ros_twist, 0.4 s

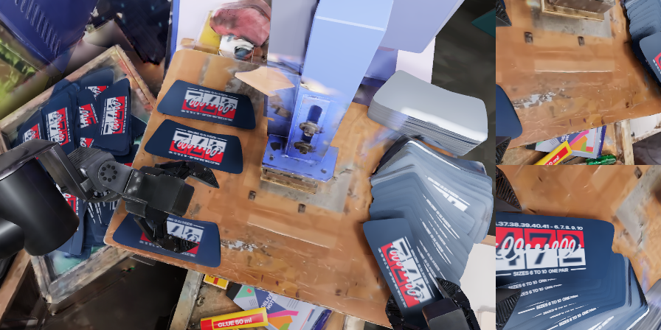R 261 -270 58, 62 14 -77, 51 -82 27, 80. L 300 127 104, 3 -60 -80, -99 11 -11, 103. Camera 171 25 841, 31 7 -95, 23 -97 0

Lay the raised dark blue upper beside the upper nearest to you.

right_twist: {linear: {x: -0.001, y: 0.086, z: 0.026}, angular: {x: 0.07, y: -0.06, z: 0.42}}
right_gripper: {position: 0.077}
left_twist: {linear: {x: 0.000, y: 0.000, z: 0.000}, angular: {x: 0.00, y: 0.00, z: 0.00}}
left_gripper: {position: 0.103}
